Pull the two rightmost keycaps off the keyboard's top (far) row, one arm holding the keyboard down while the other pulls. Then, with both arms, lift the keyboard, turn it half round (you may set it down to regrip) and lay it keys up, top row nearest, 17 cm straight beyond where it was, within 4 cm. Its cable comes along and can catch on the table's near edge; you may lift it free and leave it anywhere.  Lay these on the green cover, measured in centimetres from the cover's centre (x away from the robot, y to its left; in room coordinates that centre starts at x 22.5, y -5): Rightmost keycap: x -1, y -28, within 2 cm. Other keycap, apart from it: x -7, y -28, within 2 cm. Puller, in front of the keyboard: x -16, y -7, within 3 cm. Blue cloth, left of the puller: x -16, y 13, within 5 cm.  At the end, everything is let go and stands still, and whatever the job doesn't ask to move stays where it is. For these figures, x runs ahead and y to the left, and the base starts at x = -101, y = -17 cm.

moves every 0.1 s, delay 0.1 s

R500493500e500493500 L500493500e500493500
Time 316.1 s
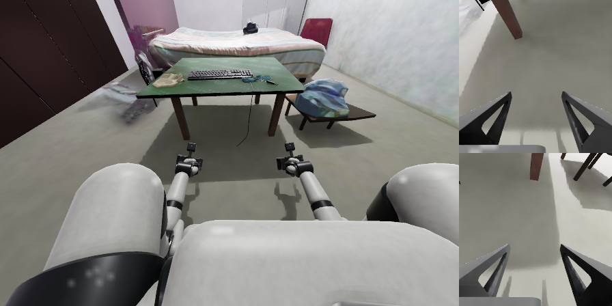C545 R588653389510564576598481503089e581602270 L446652386482563575597525502089e461601268

R502485500e500486500 L498484500e499486500
R502478501e501481500 L498478501e499481500
R502477502e500479501 L499477501e500479500
R502476501e500476501 L498477500e500476500
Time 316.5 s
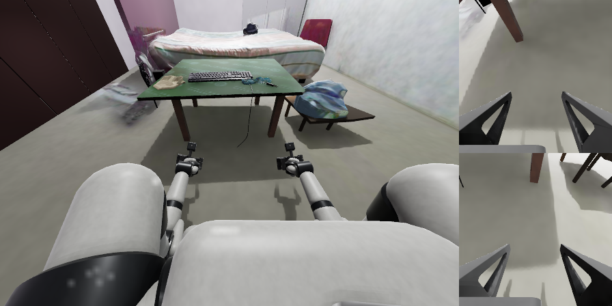C545 R583654388511564576598481501089e575604269 L442653387484563576597525500089e454603269

R502477500e500477501 L497477500e499477500
R502476501e500477500 L497478500e499477500
R503475502e500478501 L497478500e499478500
R503476501e500478501 L497478500e499478500
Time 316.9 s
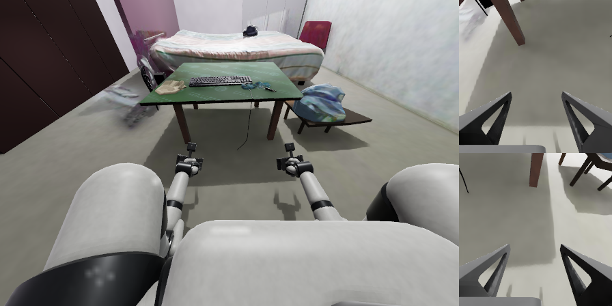C546 R582655386512565575598481501089e573604268 L440654386484563576597525499089e453604268

R502476501e501478501 L497477500e499478500
R501476501e501477501 L498477500e499478500
R502476501e500477501 L498477500e499478500
R503476501e500477501 L498477500e499478500
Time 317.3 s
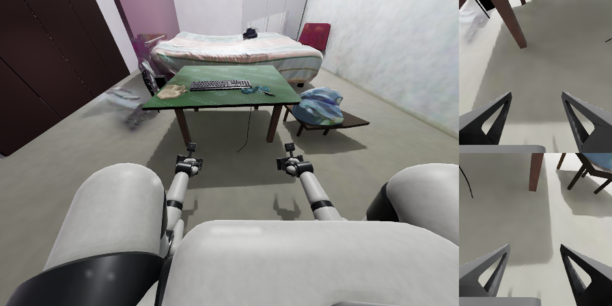C545 R581651383512565575598481500089e571600264 L439650383484563576597525499089e451599265

R502476501e500477501 L498477500e499478500
R502476502e500478501 L498477500e499478500
R502476502e500478501 L498477500e499478500
R502476501e500478501 L499477500e499478500
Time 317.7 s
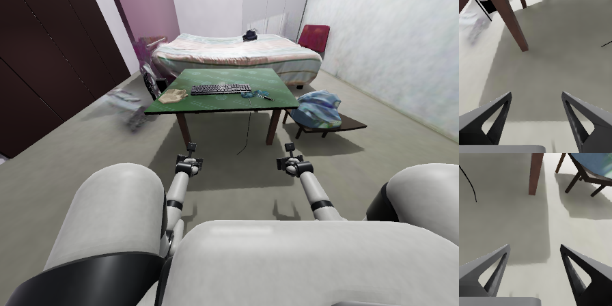C545 R580651386513565575598481499089e569600268 L439650389485563576597525498089e449599270

R503477501e500477500 L499477500e500478500
R502476501e501477501 L499477500e500478500
R502476501e501478500 L498477500e499478500
R503476501e500478500 L498477500e499478500
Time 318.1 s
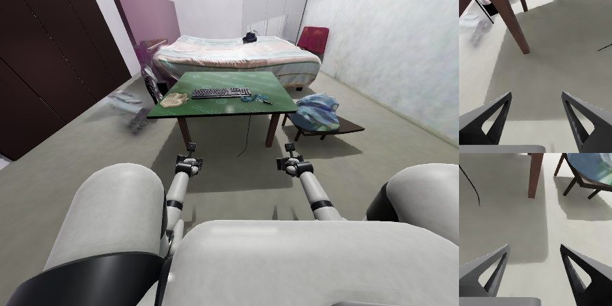C545 R580656381512565575598481500089e570605263 L438655383485563576597525499089e450605264

R502476501e500478501 L498477500e500478500
R501476501e500477501 L499477501e500478500
R502476501e500478501 L499477501e499478500
R502476501e500478501 L498477500e499478500
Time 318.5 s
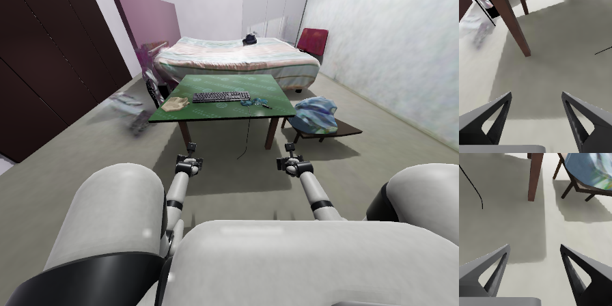C545 R581654382511565575598481501089e572603264 L439653382484563576597525500089e452603263

R502476501e500478501 L498477500e499478500
R502476501e501477501 L499477500e500478500
R502476501e501477501 L499477500e500478500
R503476501e500478501 L498477500e499478500
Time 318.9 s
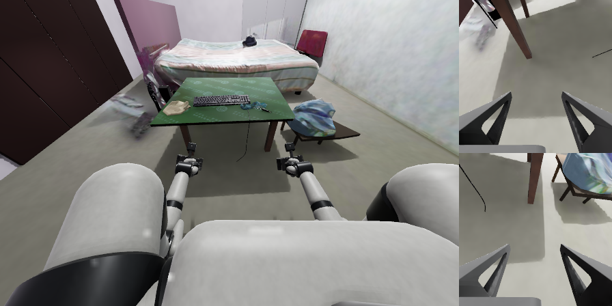C545 R584653385512565575598481500089e574602267 L442652386485563576597525499089e454602268

R502476502e500478501 L498477500e499478500
R502476502e500478501 L498477500e499478500
R502476501e500478501 L499477500e500478500
R502476501e501478500 L499477501e500478500
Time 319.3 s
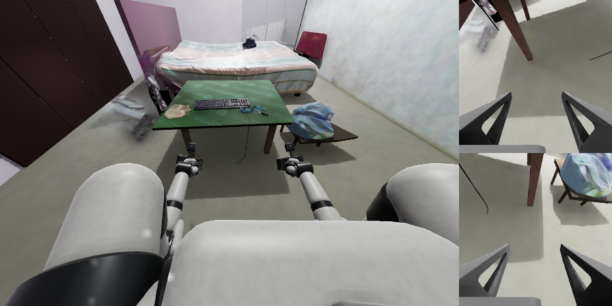C545 R580651386512565575598481500089e570600268 L439650387485563576597525499089e450599269

R502476501e501477501 L498477501e500478500
R503476501e500478501 L498477500e499478500
R502475502e500478501 L499477500e499478500
R502475502e500478501 L498477500e499478500
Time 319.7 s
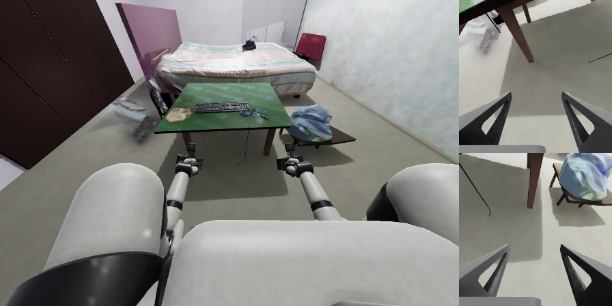C545 R582657384512565575598481500089e572606266 L440656385485563576597525499089e452605266

R502476501e500477501 L499477500e500478500
R502476501e500477501 L499477500e500478500
R502475502e501477501 L498476500e499478500
R502476501e501478501 L498477500e499478500
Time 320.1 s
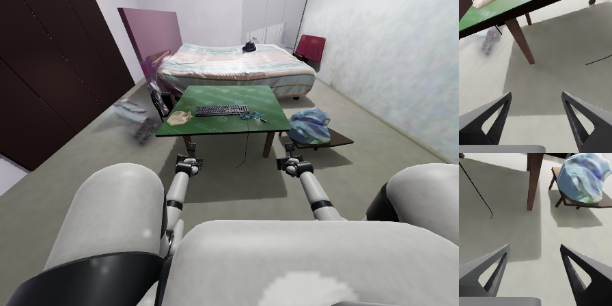C545 R584655386512565575598481500089e574604268 L442654386484563576597525499089e454604268

R503476501e500478500 L498477500e499478500
R502475502e500478501 L498477501e500478500
R502475502e500478501 L499477501e500478500
R502476501e500478501 L499477500e499478500
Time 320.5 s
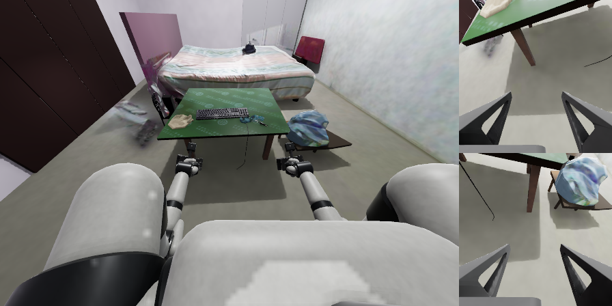C545 R584654386512565575598481500089e574603268 L442653387484563576597525499089e454603268

R502476501e500477500 L498477500e499478500
R502476501e501477501 L498477500e500478500
R502476501e501477501 L499477500e500478500
R503475501e500478501 L499477500e499478500
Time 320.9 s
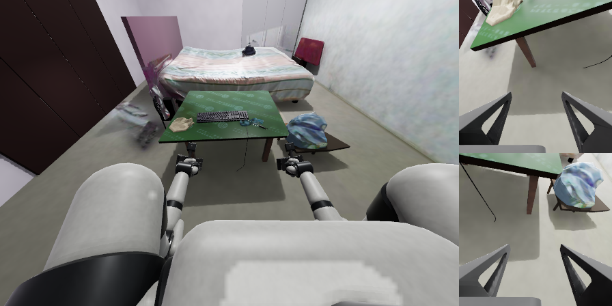C545 R583657383512565575598481501089e574606264 L441656383484563576597525500089e454605264

R503475502e500478501 L498477500e499478500
R502476501e500478501 L498477500e499478500
R501476501e500478501 L498477501e500478500
R501476501e500478501 L499477501e500478500
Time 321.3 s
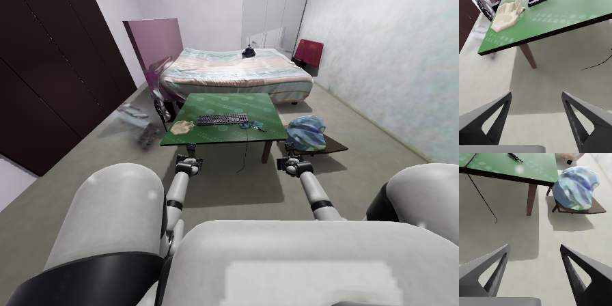C545 R583654384512565575598481500089e573603266 L441653385484563576597525499089e453603267

R502477501e501478501 L499477500e499478500
R503477501e501477501 L498477500e499478500
R503476501e500477501 L498477500e499478500
R502476501e500478500 L499477500e500478500
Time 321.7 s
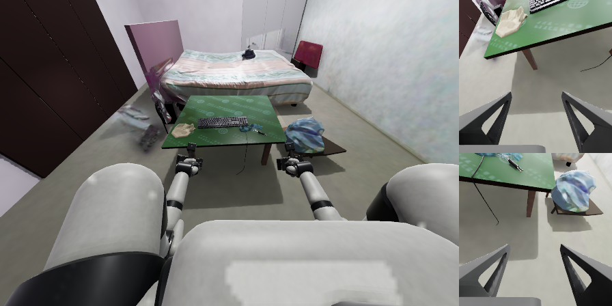C545 R584651386512565575598481501089e575601268 L442650386484563576597525500089e455600268

R502481501e500484501 L498483500e500484500
R502488502e500491501 L498490500e499491500
R502495501e500496501 L498496500e499496500
R502497501e500497501 L499497501e500497500
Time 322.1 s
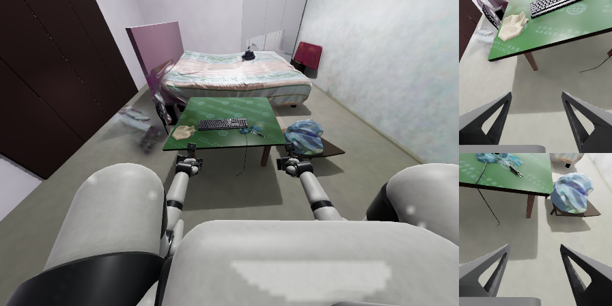C546 R581656387511565575598481501089e573605269 L440655387484563576597525500089e453605269

R502497501e500497501 L499498500e500498500
R502497501e500497501 L499498500e500498500
R502498501 L499498500
R501498501 L499498501
L499498501
R501498500
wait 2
B505501500
B510501500
B514501500
B518502500
B519502499
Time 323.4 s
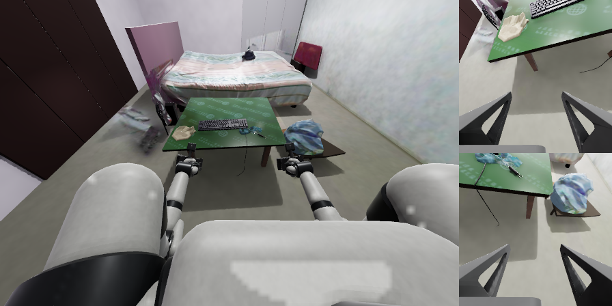C546 R582657388512565575598481501089e573605270 L440656388484563576597525500089e452605269

B519503499
B519503500
B519503500
B519502500
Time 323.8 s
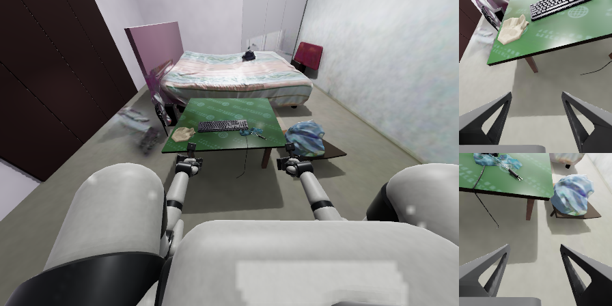C545 R583652387512565575598481500089e574601269 L441651388484563576597525499089e454601270

B519502500
B518502500
B518503499
B518503499
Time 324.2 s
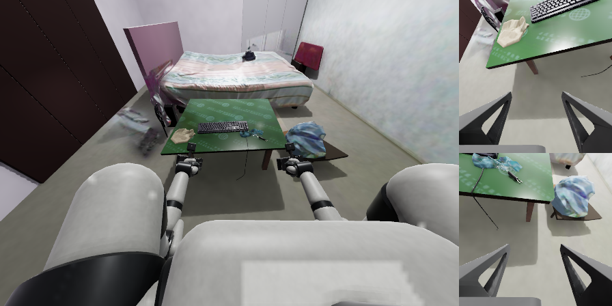C545 R582651388513565575598481500089e572600270 L440650389485563576597525499089e452600271

B519503500
B519503500
B519502499
B519502499
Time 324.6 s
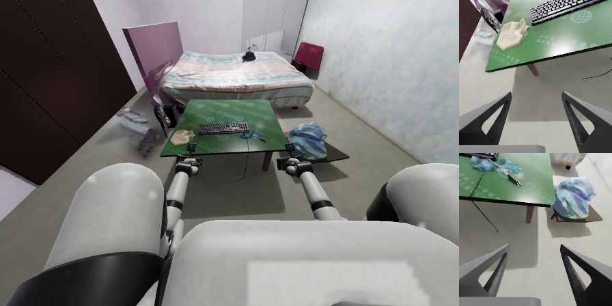C545 R586653384512565575598481501089e578602265 L444652383484563576597525500089e458602265

B519502500
B519503500
B519503500
B519503500
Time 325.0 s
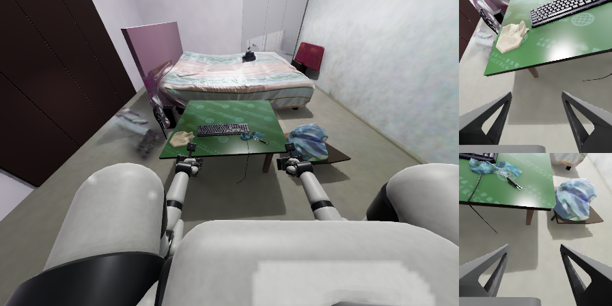C545 R584651387512565575598481500089e574600268 L442650387484563576597525499089e454600269

B518502499
B518502499
B518502500
B519503500
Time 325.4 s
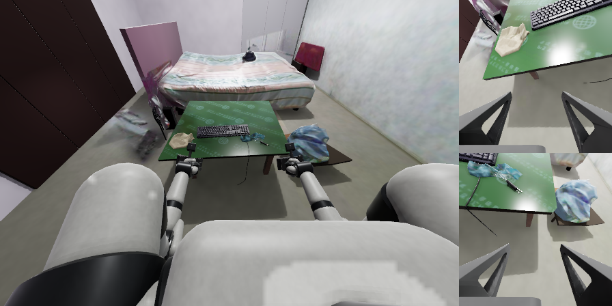C545 R585654384512565575598481500089e576603266 L443653385484563576597525499089e455602267

B519503499
B519503499
B519503500
B519502500
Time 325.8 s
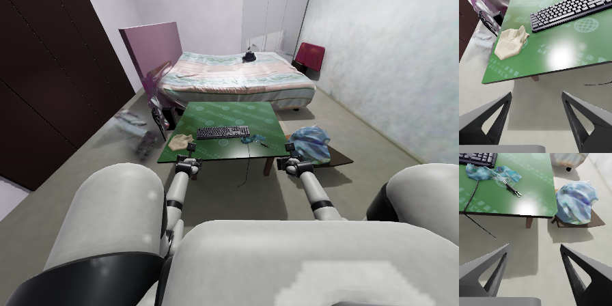C545 R584654387511565575598481502089e576603269 L442653386483563576597525501089e456603268

B519502499
B519502499
B519503500
B518503500
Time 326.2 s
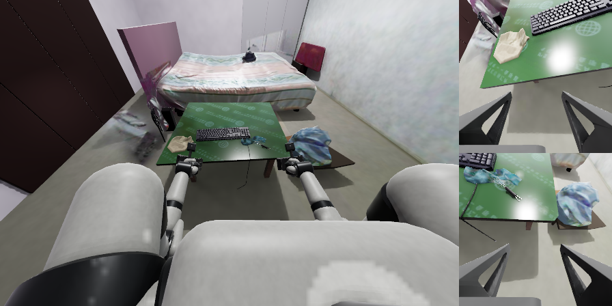C545 R581655388512565575598481501089e571604270 L439653388484563576597525500089e451603270

B518503499
B518503499
B519502500
B519502500
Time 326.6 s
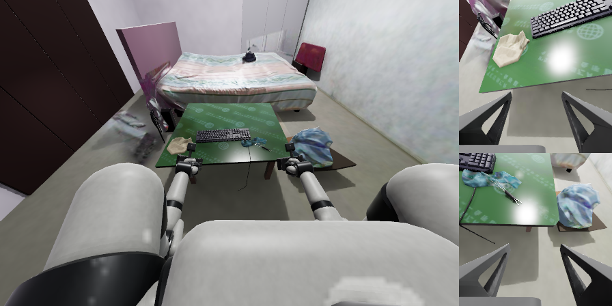C545 R583652382512565575598481500089e574601264 L441651384484563576597525499089e453601265

B519502500
B519502499
B519503499
B519503500
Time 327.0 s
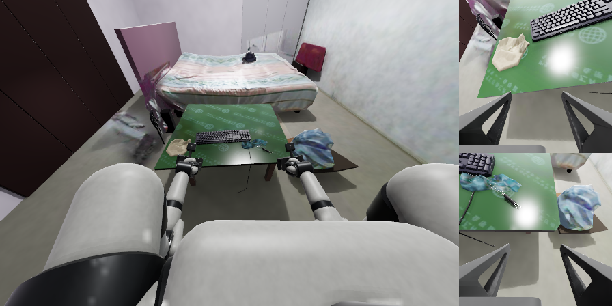C545 R584651385513565575598481500089e573600267 L442650387485563576597525499089e453600268

B519503500
B519503500
B518502499
B518502499
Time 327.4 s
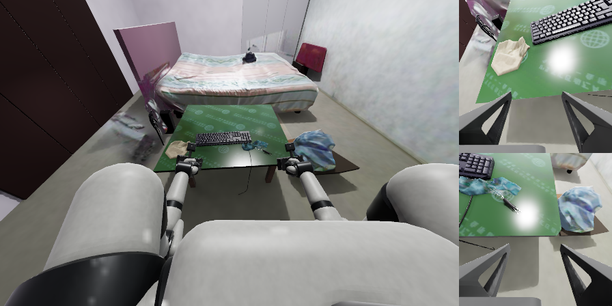C545 R581654386512565575598481500089e571603268 L439653387484563576597525499089e451602269

B518502500
B519503500
B519503499
B519503499
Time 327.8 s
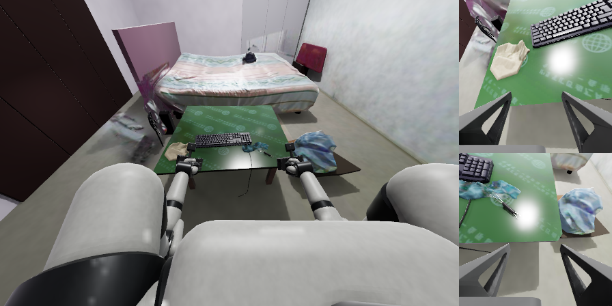C545 R585654385512565575598481500089e575603267 L443652387485563576597525499089e454602268

B519503500
B519502500
B519502500
B519502499
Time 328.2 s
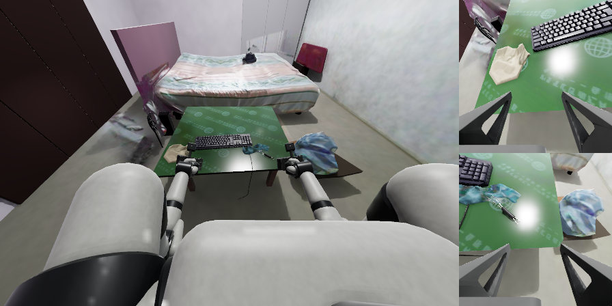C545 R583652387512565575598481501089e574601269 L441651387484563576597525500089e453601269

B518503499
B518503500
B518503500
B519503500
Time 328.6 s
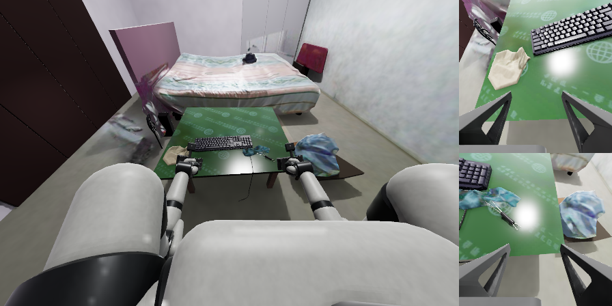C544 R585651386512565575598481500089e575600268 L442650387484563576597525499089e454600269

B519502499
B519502499
B519502500
B519503500
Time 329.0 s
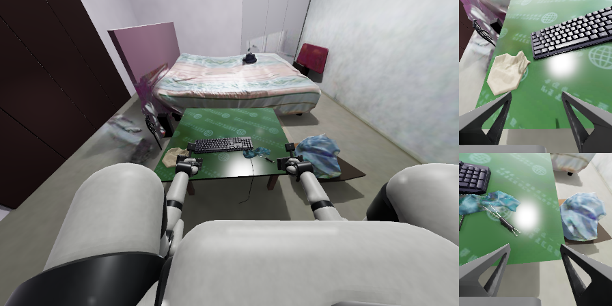C546 R584656383512565575598481501089e576605265 L442655383484563576597525500089e455605265

B519503499
B519503499
B519503500
B518502500
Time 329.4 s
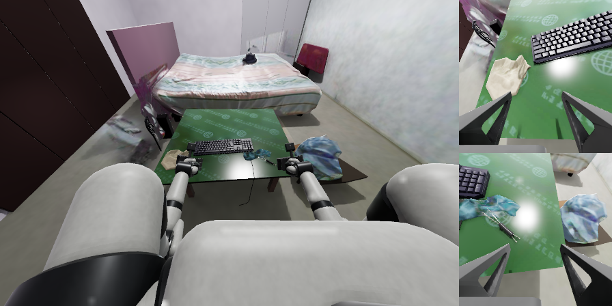C545 R582654384513565575598481500089e572603266 L440653386485563576597525499089e452602267

B518502499
B518502499
B519503500
B519503500
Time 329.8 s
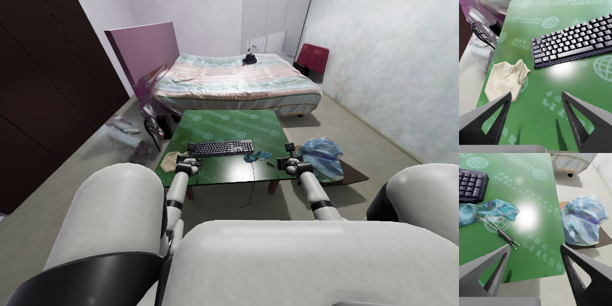C545 R582656385511565575598481501089e574605267 L440655384483563576597525500089e453604266

B519503499
B519503500
B519502500
B519502499
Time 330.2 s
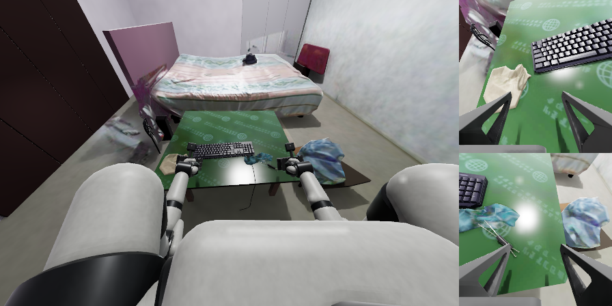C545 R586653385512565575598481500089e576602267 L444652387485563576597525499089e456602268

B519502499
B519503500
B518503500
B518503500
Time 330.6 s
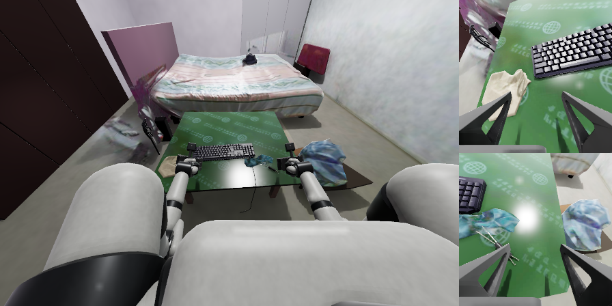C545 R584655384513565575598481500089e574604266 L442654385485563576597525499089e454604267

B518503499
B519502499
B519502500
B514502500
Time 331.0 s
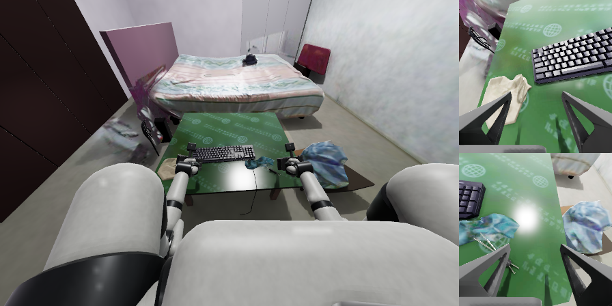C545 R586654383513565575598481499089e575603265 L444653386485563576597525498089e455602267

B509502500
hold
hold
hold
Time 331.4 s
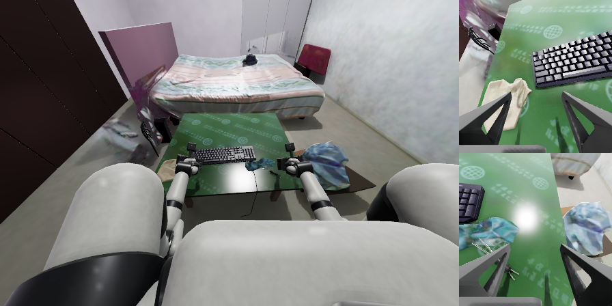C545 R584653383513565575598481499089e573602265 L442652387486563576597525498089e451602268

hold
R492500495497493497495 L509500492498505500500
R485501490493487495495 L517501485496510500500
R482504487491484494492 L521504480495513499491
R486503487491484492495 L520510476494513500491
R486501488492484492491 L520508477494513500491
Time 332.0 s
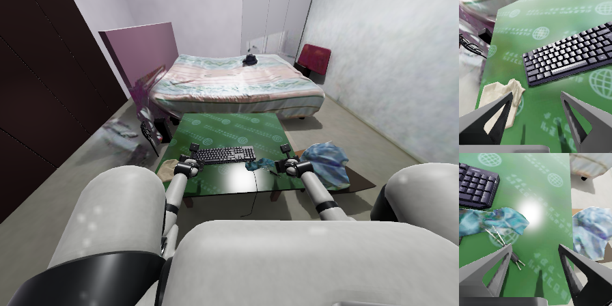C545 R577655380504571571596477517081e578600264 L448651383496565576596525484083e447602264

R485500489492484493494 L521506478494513500500
R486500488492484493491 L520505479495512500493
R486500488492484492494 L520506478495512500495
R487500488492484492491 L521506477494513499493
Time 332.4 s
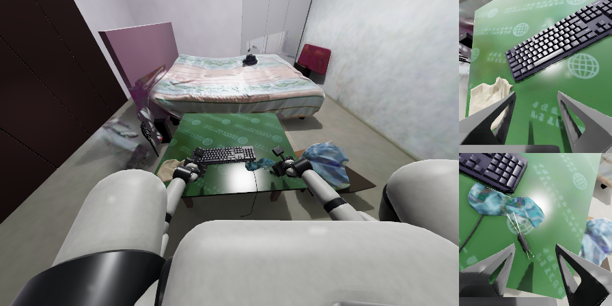C545 R569656375495578562587472542070e586596265 L456653375508570571591523466073e441600259

R486500489492484492495 L520505478494513500500
R487499490492484492492 L520505479494513500493
R487500490492484493494 L520505478494513500495
R488500490492485493491 L520505477494512500493
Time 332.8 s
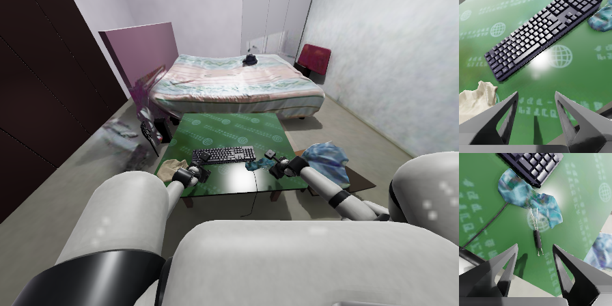C545 R561656370489586550571472564060e591589269 L464654367521575563583520449064e435597256

R490501489492485492494 L520505478495512500500
R489501488492484492492 L521505478495513499493
R489500489492484492494 L519505478495513500495
R489500491492485492491 L520503479495513500493
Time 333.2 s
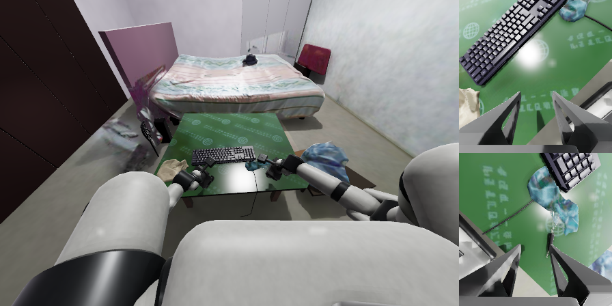C545 R554658364486592536552475582049e594581274 L472656358531579553574515434054e430594255

R488500491493485492494 L521502480495513500500
R485499492493484493492 L519499483496513500493
R481499491492483494495 L519499484497513500495
R480498493493484494491 L519500483497513501493
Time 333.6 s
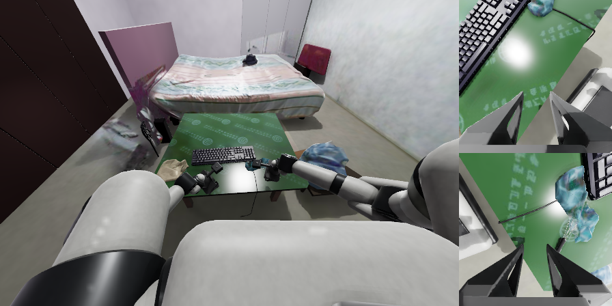C545 R550659358490597521530482594039e593575280 L480658349540582540561509421045e427591255

R481498493493484494494 L520501482496513500500
R488498496496490497500 L511499490498508500500
R490497497497491497494 L508498493499507500495
R490499495496489496494 L511500489498509501495
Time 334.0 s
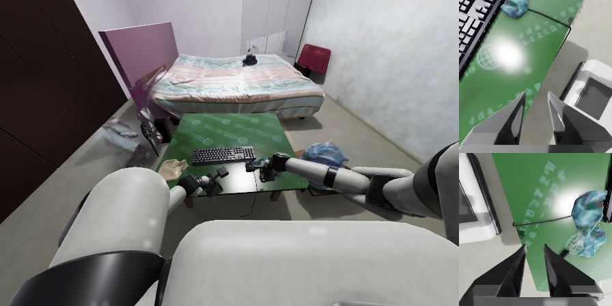C545 R544659355493599511512490599030e590571286 L486659343545584531550505413039e425588257

R487500494495489496500 L513500488497509500500
R490498498498494498500 L506499494499505500500
R493498499498495498495 L504499496499504501500
R494500497497494498495 L505501494498504501500
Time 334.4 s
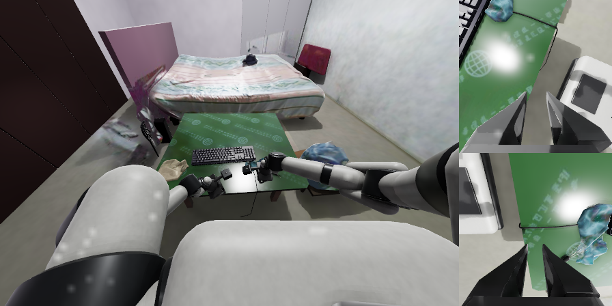C545 R540659353496600505501495600025e588569288 L491659340548584524541503409035e424587259

R493500497498494498500 L506500494498504500500
R493499498498494498500 L505500495499504500500
R494500497498494498500 L506501494499504500500
R494500498498495498500 L506501494499504500500
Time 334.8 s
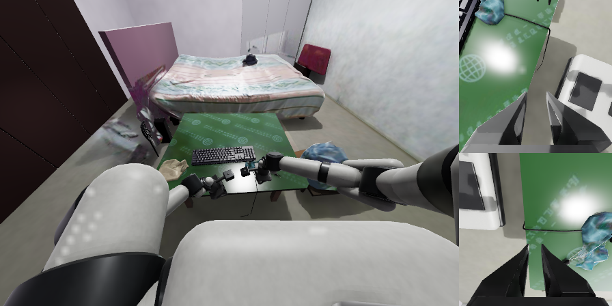C545 R539660352498600502495498600021e587568290 L493659338549585521537501407035e424586260

R494500497498495498500 L504501495499504500500
R496499499499497499500 L502500497
R497499500
hold
